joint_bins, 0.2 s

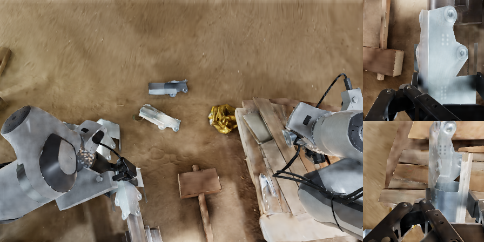R joints 41 -9 -37 -157 -31 172 -81, 475 -229 161, 38 3 -92, -85 -38 -36, 47. L joints -14 -26 14 -173 -35 138 2, 272 212 127, -8 -46 -88, -40 83 -40, 77. Camera 86 30 975, 43 7 -90, 15 -99 0

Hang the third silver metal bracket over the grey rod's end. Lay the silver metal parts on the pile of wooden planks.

129 133 127 128 133 132 124 21 127 130 129 128 126 130 130 107
